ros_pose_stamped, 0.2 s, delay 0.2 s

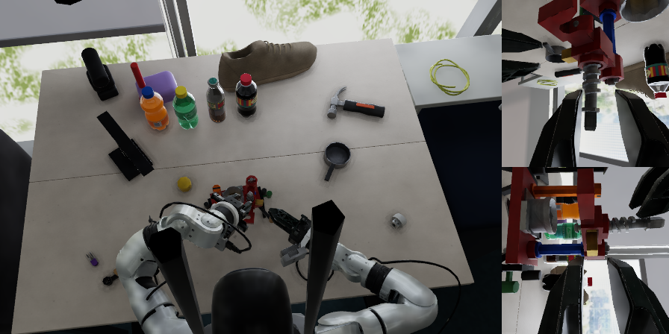R 289 -58 152, 65 76 0, 1 -1 100, 17. L 306 10 201, 59 -43 -68, 61 79 2, 24. Camera -27 12 1047, 44 -3 -90, -8 -100 -1
right_pose: {position: {x: 0.2887, y: -0.0577, z: 0.1521}, orientation: {x: 0.249, y: 0.663, z: 0.664, w: 0.242}}
right_gripper: {position: 0.0174}
left_pose: {position: {x: 0.3062, y: 0.0098, z: 0.2011}, orientation: {x: 0.298, y: 0.868, z: -0.117, w: 0.380}}
left_gripper: {position: 0.0242}

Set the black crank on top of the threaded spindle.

right_pose: {position: {x: 0.2889, y: -0.0579, z: 0.1523}, orientation: {x: 0.249, y: 0.663, z: 0.663, w: 0.242}}
right_gripper: {position: 0.0164}
left_pose: {position: {x: 0.2728, y: 0.0276, z: 0.2094}, orientation: {x: 0.197, y: 0.913, z: -0.246, w: 0.261}}
left_gripper: {position: 0.0245}
